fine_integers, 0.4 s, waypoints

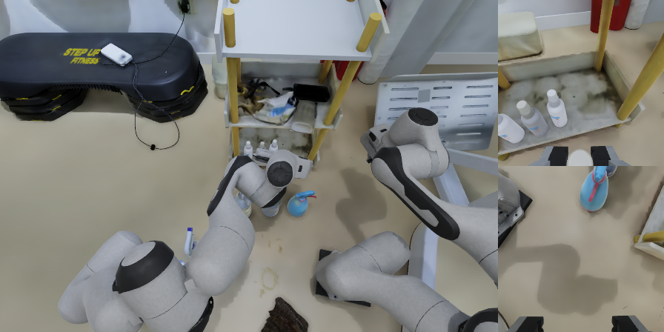R 311 -478 334, 0 -1 -100, 94 34 0, 46. L 388 -178 285, 61 -20 -77, -31 -95 0, 15. Camera -85 -22 1148, 45 -3 -89, -4 -100 1
31132,-47847,33401,17995,25699,-72,4555,38802,-17822,28512,28262,-4445,10146,1532

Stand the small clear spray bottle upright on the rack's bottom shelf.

31141,-47852,33389,17993,25719,-63,4537,44227,-21050,20635,28270,-4212,10272,0
